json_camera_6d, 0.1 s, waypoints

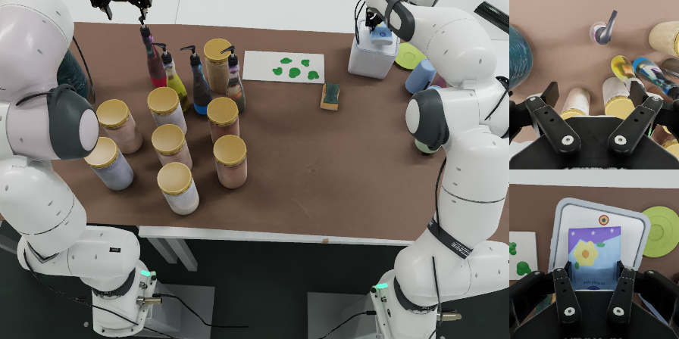R 408 -450 1245, 0 30 95, 100 3 -1, 56. L -342 -410 1036, -1 42 91, 100 0 2, 87. Camera 1077, 0 -44 -90
{"right": {"position": [0.408, -0.450, 1.245], "rotation": [0.034, -0.953, 0.301, 0.999, 0.033, -0.008], "gripper": 0.056}, "left": {"position": [-0.342, -0.410, 1.036], "rotation": [-0.008, -0.905, 0.424, 1.000, -0.002, 0.016], "gripper": 0.087}}

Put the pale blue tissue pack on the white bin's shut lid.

{"right": {"position": [0.407, -0.444, 1.251], "rotation": [0.027, -0.955, 0.296, 1.000, 0.025, -0.010], "gripper": 0.035}, "left": {"position": [-0.342, -0.410, 1.036], "rotation": [-0.008, -0.906, 0.424, 1.000, -0.001, 0.015], "gripper": 0.088}}
